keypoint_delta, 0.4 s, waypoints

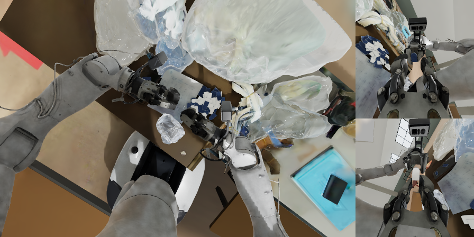R 17 548 -38, -83 -9 55, 20 87 45, 17. L -13 533 2, 91 0 -41, -20 -87 -45, 30. Camera 728, 0 100 -9, 100 0 0

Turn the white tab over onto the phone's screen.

R501499501501502503499494499 L524502492501503504498498495
